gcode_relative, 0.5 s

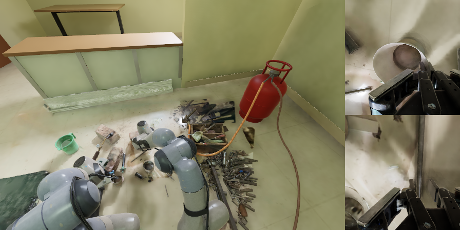R 594 117 23, 1 0 -100, 77 63 1, 30. L 314 368 73, 6 -16 -99, -34 93 -17, 8. Camera -85 -66 1115, 70 -4 -71, -7 -100 -1

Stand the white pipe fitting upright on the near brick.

T1 G91 G1 X-12.2 Y22.1 Z48.7 A0.4 B-0.8 C3.1 S30.3
T2 G91 G1 X-1.3 Y-20.7 Z62.5 A0.1 B0.5 C0.0 S0.0
